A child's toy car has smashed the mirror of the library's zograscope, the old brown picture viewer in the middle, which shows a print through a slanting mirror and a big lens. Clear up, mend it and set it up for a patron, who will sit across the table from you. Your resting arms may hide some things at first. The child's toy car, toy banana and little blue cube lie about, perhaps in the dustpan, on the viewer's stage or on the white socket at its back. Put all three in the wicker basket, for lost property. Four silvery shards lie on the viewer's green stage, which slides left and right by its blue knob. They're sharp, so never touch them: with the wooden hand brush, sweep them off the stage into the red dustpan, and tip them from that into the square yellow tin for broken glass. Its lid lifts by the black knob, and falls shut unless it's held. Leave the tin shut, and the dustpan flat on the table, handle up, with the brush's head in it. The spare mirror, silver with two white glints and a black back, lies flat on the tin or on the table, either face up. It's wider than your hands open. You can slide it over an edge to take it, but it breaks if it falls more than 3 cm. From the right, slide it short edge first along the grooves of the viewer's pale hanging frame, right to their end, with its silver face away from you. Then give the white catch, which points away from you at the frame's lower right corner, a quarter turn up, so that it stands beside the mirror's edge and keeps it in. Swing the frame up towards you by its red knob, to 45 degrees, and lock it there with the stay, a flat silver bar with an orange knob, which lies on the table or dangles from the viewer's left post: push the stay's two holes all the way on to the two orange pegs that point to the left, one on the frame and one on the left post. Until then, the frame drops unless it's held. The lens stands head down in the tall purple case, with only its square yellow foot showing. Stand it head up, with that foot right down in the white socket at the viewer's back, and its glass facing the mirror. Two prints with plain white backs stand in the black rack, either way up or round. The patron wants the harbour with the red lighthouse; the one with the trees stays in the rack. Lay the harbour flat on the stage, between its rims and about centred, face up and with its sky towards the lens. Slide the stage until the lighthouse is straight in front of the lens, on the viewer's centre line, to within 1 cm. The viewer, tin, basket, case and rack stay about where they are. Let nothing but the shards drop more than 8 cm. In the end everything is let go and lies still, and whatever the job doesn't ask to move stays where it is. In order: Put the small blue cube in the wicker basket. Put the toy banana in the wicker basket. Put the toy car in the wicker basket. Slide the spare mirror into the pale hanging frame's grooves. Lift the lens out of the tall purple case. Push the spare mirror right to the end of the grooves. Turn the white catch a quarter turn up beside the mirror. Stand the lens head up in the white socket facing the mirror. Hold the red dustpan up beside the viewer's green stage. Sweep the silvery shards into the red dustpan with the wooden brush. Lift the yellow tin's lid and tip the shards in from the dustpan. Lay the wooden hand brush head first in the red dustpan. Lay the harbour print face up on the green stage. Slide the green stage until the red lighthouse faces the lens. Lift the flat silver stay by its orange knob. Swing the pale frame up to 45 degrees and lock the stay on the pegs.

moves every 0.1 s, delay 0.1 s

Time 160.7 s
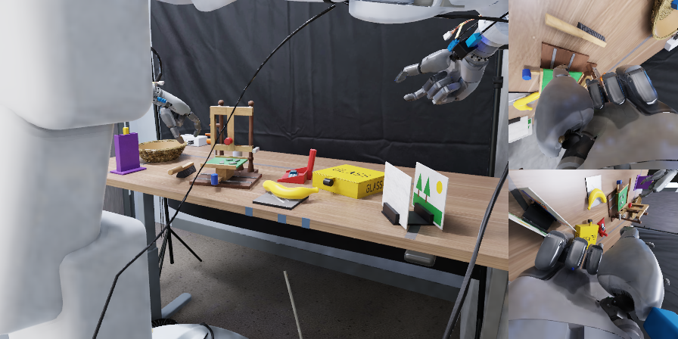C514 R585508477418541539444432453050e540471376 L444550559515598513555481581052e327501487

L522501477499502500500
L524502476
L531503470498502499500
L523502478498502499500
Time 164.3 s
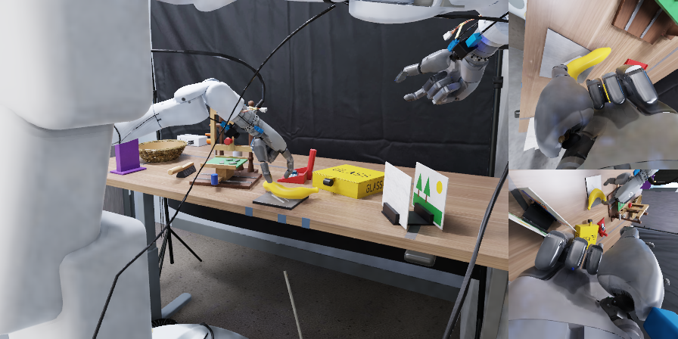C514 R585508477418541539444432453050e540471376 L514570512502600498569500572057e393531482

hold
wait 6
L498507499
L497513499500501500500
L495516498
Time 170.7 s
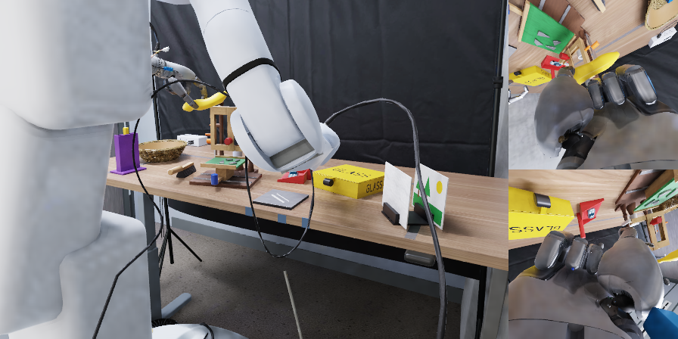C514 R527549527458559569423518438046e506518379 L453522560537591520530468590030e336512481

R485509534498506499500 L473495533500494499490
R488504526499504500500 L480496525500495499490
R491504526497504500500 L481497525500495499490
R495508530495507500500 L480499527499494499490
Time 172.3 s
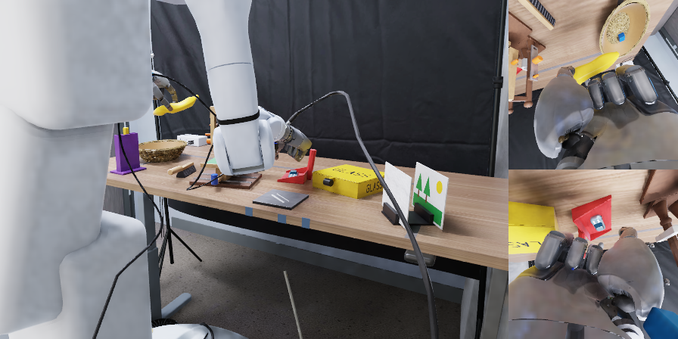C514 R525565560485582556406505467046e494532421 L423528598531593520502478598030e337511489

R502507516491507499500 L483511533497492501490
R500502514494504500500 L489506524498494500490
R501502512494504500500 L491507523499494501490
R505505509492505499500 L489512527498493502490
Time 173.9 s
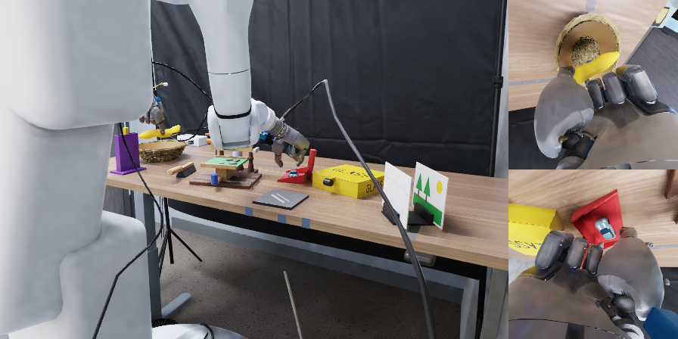C514 R529573568496595531401501486046e488525451 L404556632509599511462493592030e358513515

L501525514496490506490
L506520511497492505490
Re490501499 L503516509498492504490
Re490501499 L504515506498493504490
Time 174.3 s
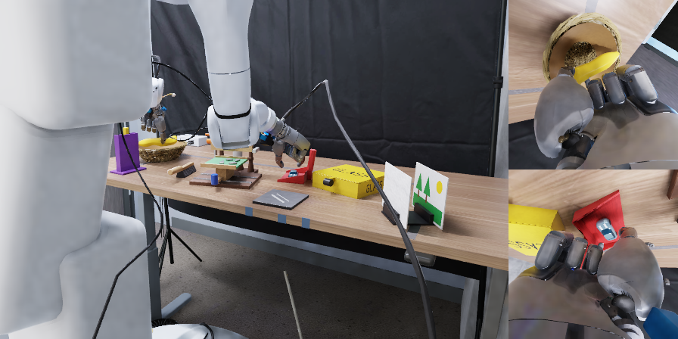C514 R530573568497595531401502486046e488525451 L403566636499600507451494587030e368512521

R498502499 L504509504499496503490
L505506504
L503506503501499500490
L502506502
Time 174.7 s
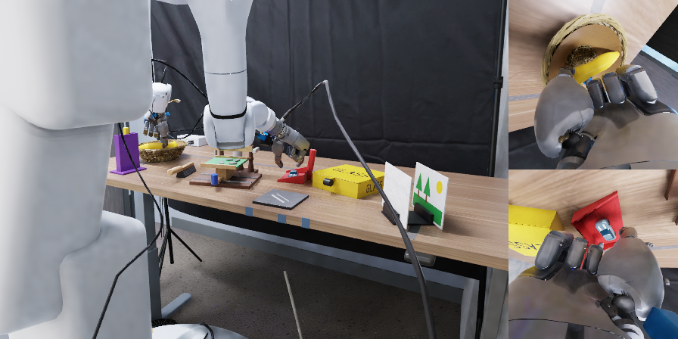C514 R529574568497595531401501486046e486525451 L403571637495600504446494584030e375512524

L502506501
L502505502500499500490
L502506502
L502504502
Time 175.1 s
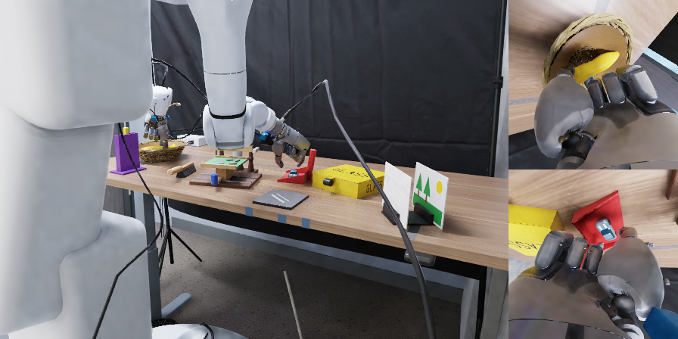C514 R529573568497595531401501486046e486525451 L403574637495600504445494583030e377512524

L502501502
L502499502
L502499502
L502498502
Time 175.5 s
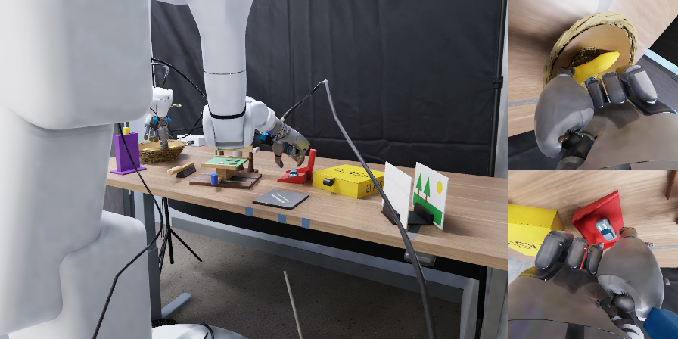C514 R529573568497595531401501486046e485525451 L403575637495600504445494583030e378513524

L502498502
L502498502
L501498501
hold
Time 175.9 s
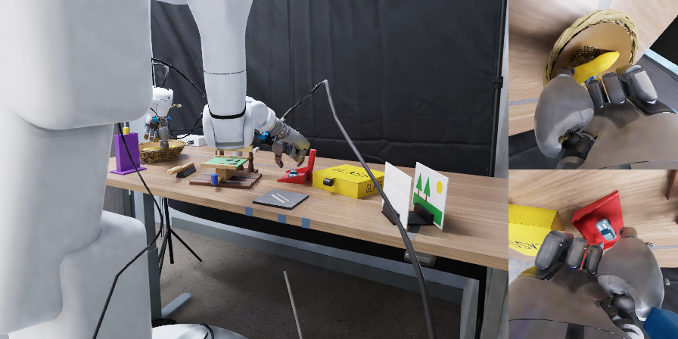C514 R529573568497595531401501486046e485525451 L404575638495600504445494583030e378513524

hold
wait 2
R504506498502505498500
R508511497504510497500
R504513496502508499500
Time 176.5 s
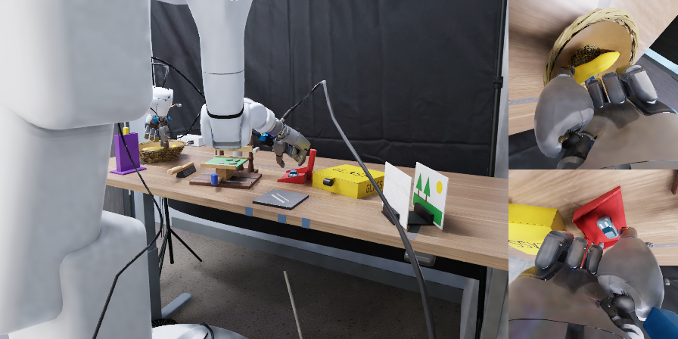C514 R531574568501594533401504490046e484525452 L404575638496600504445494583030e378513524

R501513496500504500500
R502510498
R500510499
R501506500
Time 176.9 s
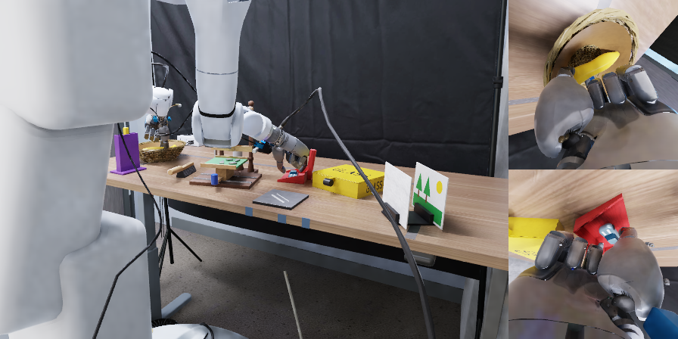C514 R531578567503594534400505496046e480524453 L404575638496600504445494583030e378513524

R500506500
R500506500
R500508500
R500508500
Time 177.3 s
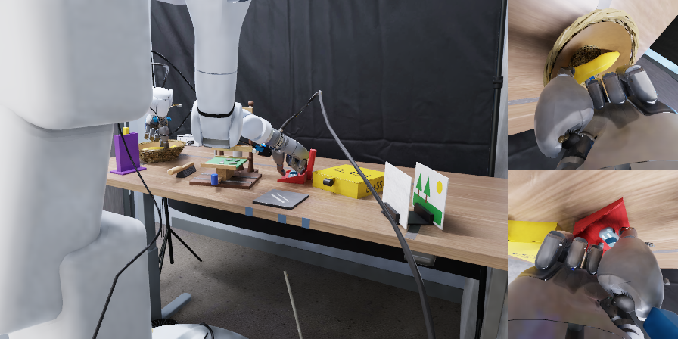C514 R532581567503594534400505496046e479524453 L404575638496600504445494583030e378513524

R500505499
R500503499501500501460e505501499
R500502499501500500460e505501499
R502501498500501500476
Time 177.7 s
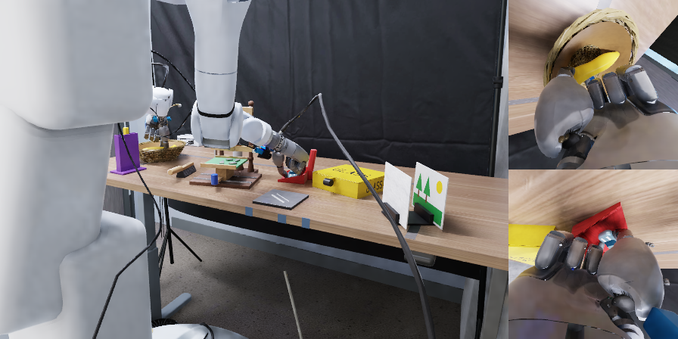C514 R531582568503594535400504496027e479524453 L404575638496600504445494583030e378513524

R502501498499501500476
R501501499499500500476
hold
hold
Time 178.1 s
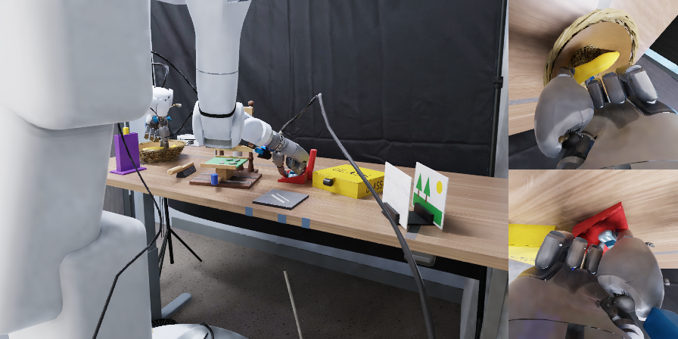C514 R531582568503594535400505496027e480524453 L404575638496600504445494583030e378513524

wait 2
R500491499 L500500500500500501519
R500481499 L500500500500500501519
R493468497505495499490 L501487500500500500516
R486459496510490498490 L502474500
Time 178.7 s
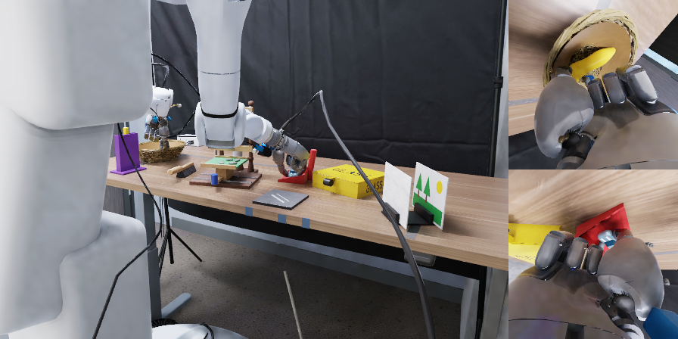C514 R531579566502594534400503495027e482526450 L403574637495600504445494583041e377512524

R474459484510487498490 L503462497501506499500
R466461476508486499490 L505460491500512497500
R465467478506487499490 L504471481500514497500
R469473481505489498490 L503482476500512497500
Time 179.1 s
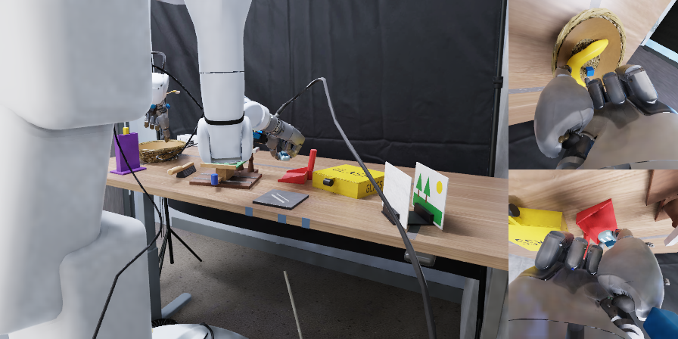C514 R522564560496589545402506480027e485531434 L406561635499600504454496589042e368510523

R471476483504491498490e496504468 L505490471499512497500
R480484488503494499490e495502479 L503494480499508498500
R479486488502494499490 L503495479499508498500
R475483486502492498490 L507495471499510497500
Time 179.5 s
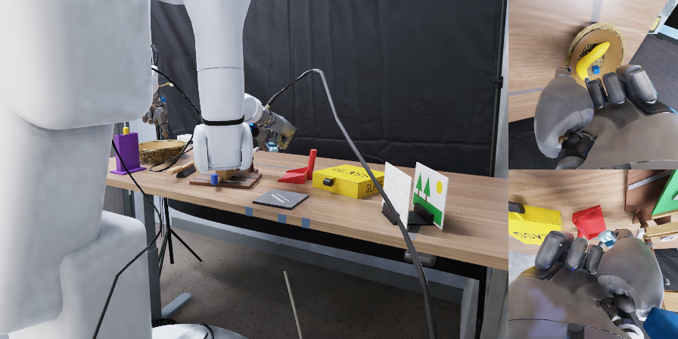C514 R513556554493588548405509470027e485533422 L408556626504600503467499594042e356510517

R469478485503490498490 L508494466499511497500
R478485490503493499490 L504497476499507498500e479494488
R478487490502493499490 L504498476499507498500e480493488
R472485488502491498490 L506496471499509498500
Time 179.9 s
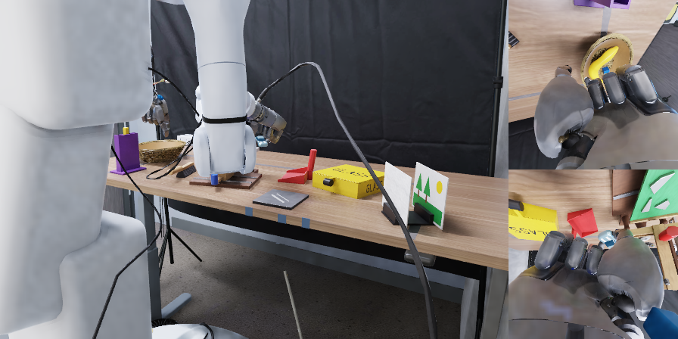C514 R503551549489586549409511460027e486533414 L412554615509600500479502598042e348509511

R466482487502489498490 L508497465499510497500
R476488491502493499490 L504499476499506498500
R476490493501492498490 L504500475499506498500
R469490494501489497490 L508498470499509497500
